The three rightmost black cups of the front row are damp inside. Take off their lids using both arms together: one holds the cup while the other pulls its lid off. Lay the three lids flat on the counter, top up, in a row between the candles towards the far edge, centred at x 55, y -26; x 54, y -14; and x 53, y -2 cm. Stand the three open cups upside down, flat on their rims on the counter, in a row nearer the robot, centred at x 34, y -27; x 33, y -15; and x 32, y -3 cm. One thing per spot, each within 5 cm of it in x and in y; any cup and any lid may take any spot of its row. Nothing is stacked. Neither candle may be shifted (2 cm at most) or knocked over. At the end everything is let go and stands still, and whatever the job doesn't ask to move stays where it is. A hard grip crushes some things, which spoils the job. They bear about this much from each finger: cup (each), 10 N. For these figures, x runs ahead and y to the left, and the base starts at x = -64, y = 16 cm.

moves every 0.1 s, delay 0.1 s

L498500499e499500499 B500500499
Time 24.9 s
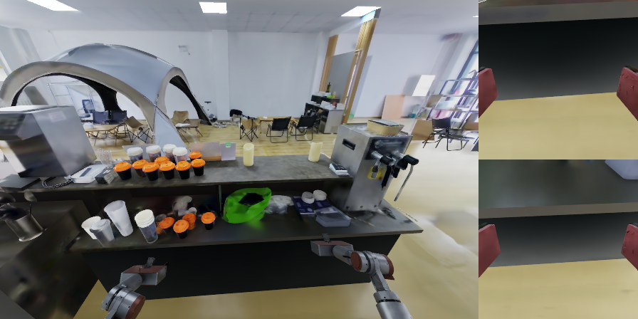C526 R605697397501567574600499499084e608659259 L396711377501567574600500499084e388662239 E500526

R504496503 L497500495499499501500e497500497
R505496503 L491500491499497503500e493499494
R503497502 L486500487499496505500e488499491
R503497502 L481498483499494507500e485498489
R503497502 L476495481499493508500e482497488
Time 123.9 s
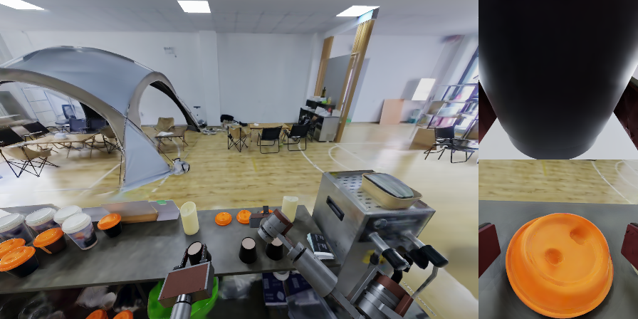C527 R538663416519550584598483488084e584642300 L458648354497506600403523496065e402664227 E500526

R500495499 L500499500499501522500e504499496
R500492498 L500497500500500511500e508499493
R501489498 L500494500
R501489498 L500493500
R501489498 L501493500
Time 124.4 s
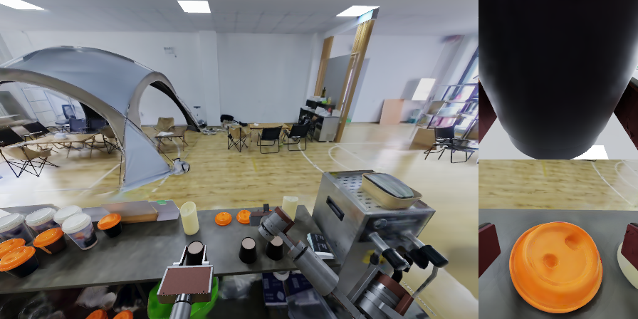C527 R538658415519550584598483488084e584642300 L458645354497506600400498497065e403664226 E500526

R500493499 L500497500
R500498500 Le503499495
Le503499496
hold
hold
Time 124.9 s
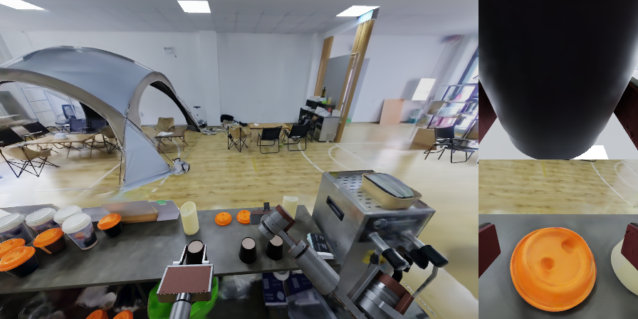C527 R538656415519550584598483488084e584641301 L458645354497506600400499497065e404664227 E500526

hold
L515501507502504499500e499501511
L547507521505512499500e497503535
L565513530506516500500e496503553
L550512525504513501500e497501545
L521504512502506501500e498500521
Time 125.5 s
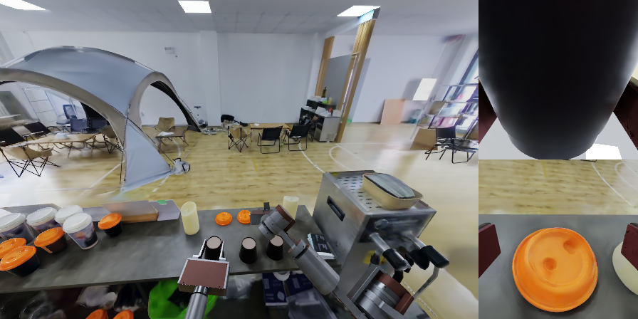C527 R538656415519550584598483488084e585641301 L477649363513501599401500513065e403665238 E500526

L503500503
hold
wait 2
R500496497 L501503500
R500491493 L502507501
R500490493 L501508501
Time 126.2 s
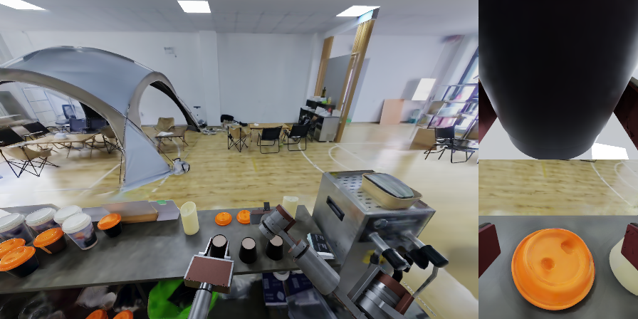C527 R538654414519550585598483488084e585641301 L480651364516500599401499516065e403665242 E500526

R500491493 L500508500e505500492
R501491493 L500507500e506500490
R501491492 L500507500
R500491492 L500503500500500500519
R500491493 L500501500500500500519
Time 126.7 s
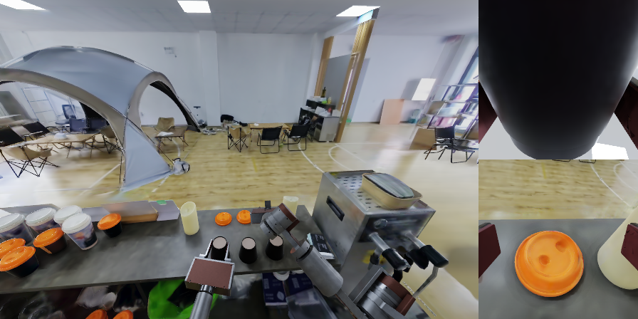C527 R538649410519550585598483488084e585642301 L480654365516499599401499516077e404665240 E500526

R500490493 L500500500500500500507
R500490493
R501490493 L499499495e503500489
R501491492 L498498490e503500484
R500491492 L498498487
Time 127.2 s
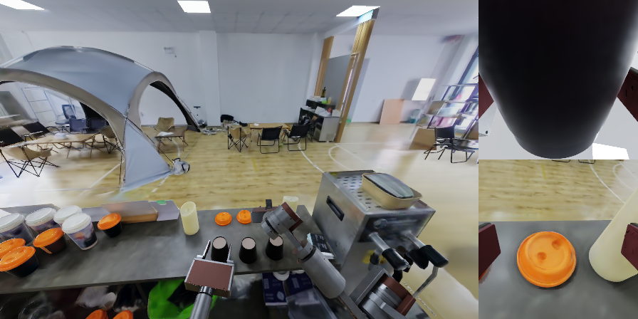C527 R539644406519550585598483488084e585642300 L480654363516500599401499516083e404665238 E500526

R500490493 L498498488
R500490493 L499498488
R500491493 L498498488
R500495496 L499500493
R500495496 L499499494e504499488
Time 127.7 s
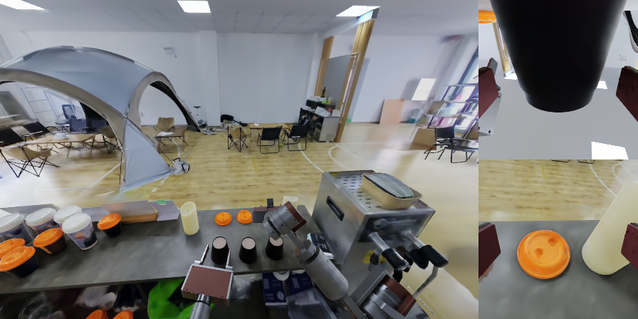C527 R539640403519550584598483488084e585642300 L479653358517500599401500517083e404664233 E500526

R501493495 L499497492e505498485
R500494496e503497504 L499497492
R500493495e503497504 L499495492
R500491493 L498493492
R500491493 L499492492
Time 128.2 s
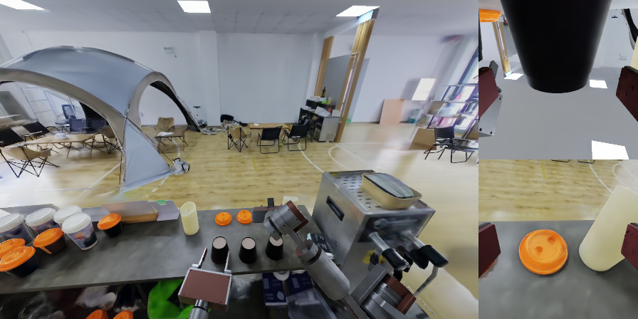C527 R539637400519550584598483488084e585641301 L479651354516500599401499516083e404664227 E500526

R500490493 L499490492
R500490493 L499490493
R501490493 L499490493e507497486
R500494496 L499494496e506498489
hold
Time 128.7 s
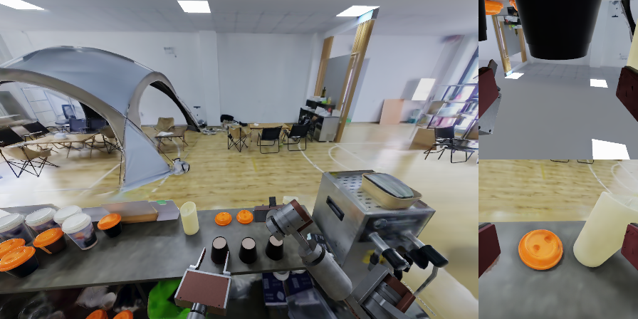C527 R540633396519550584598483488084e585641302 L478646350517500599401499517083e405663223 E500526

hold
hold
hold
hold
hold
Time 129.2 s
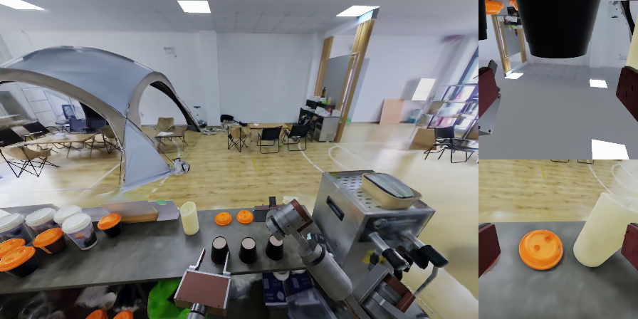C527 R540632396519550584598483488084e585641302 L478646350517500599401499517083e406663222 E500526

hold
hold
hold
hold
hold
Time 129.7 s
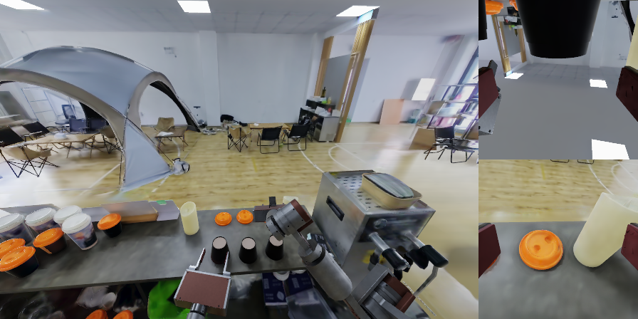C527 R540632396519550584598483488084e585641302 L478646350517500599401499517083e406663222 E500526

hold
hold
hold
hold
hold
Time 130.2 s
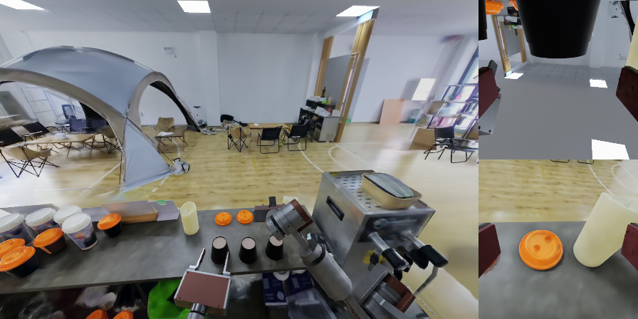C527 R540632396519550584598483488084e585641302 L478646350517500599401499517083e406663222 E500526

done
